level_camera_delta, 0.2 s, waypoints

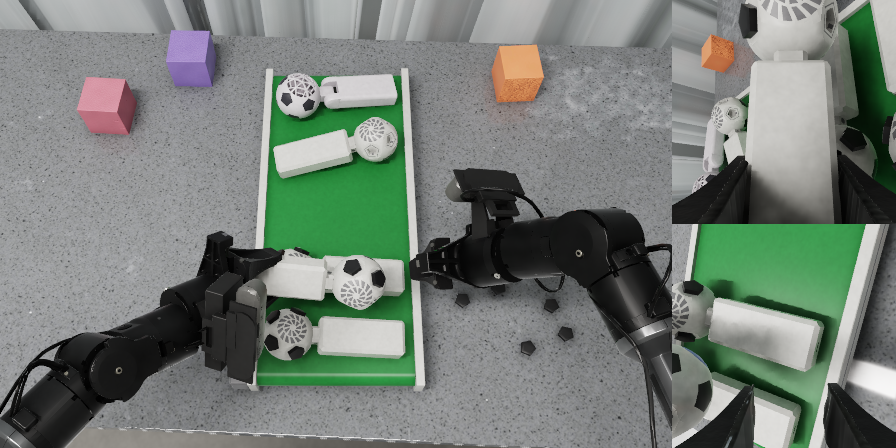R 107 714 277, -53 83 20, 84 49 22, 37. L -83 692 258, 65 53 54, -10 77 -63, 44. Camera 850, -1 91 42, 100 1 0

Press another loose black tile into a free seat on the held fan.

R539544529495505470501 L499502500500500501456
